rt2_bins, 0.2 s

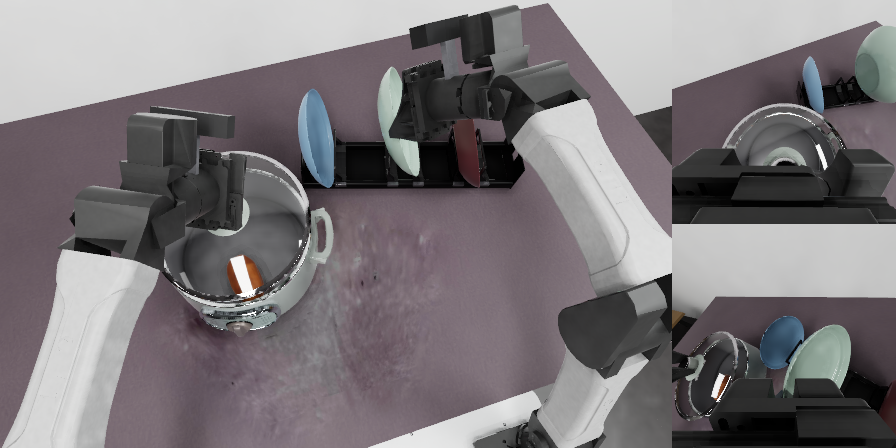R 499 -214 240, 61 47 -64, 35 -88 -32, 3. L 457 77 225, 58 -29 -76, -44 -90 0, 45. Camera 140 -1 776, 40 -13 -91, -30 -95 0

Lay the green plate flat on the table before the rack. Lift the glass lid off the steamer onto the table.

0 128 128 128 127 128 128 255 128 128 128 128 128 128 255
